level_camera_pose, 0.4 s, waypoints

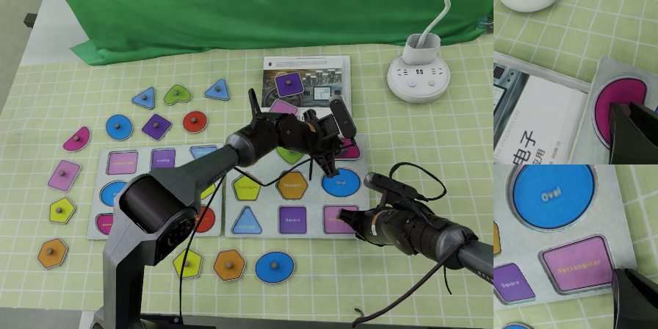R 138 815 218, -15 96 25, 91 23 -35, 5. L 100 776 383, 57 79 21, 26 7 -96, 12. Camera 837, -11 90 41, 99 12 0
R535704305485596525591523465005 L525694346557579521526507404012

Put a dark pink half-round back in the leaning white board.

R535706304486596523591522464004 L525694346558579521527505404008
